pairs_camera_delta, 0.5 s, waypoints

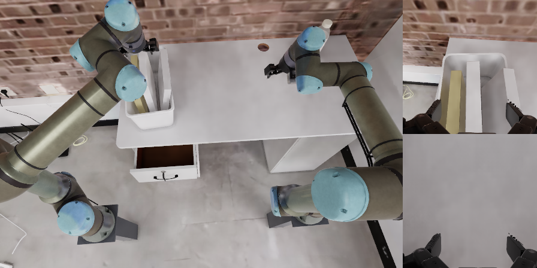R 336 -257 1023, -2 12 99, -100 7 -3, 88. L -230 -302 867, -11 -5 99, 99 -12 11, 88. Camera 914, -1 -45 -89

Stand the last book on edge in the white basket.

done
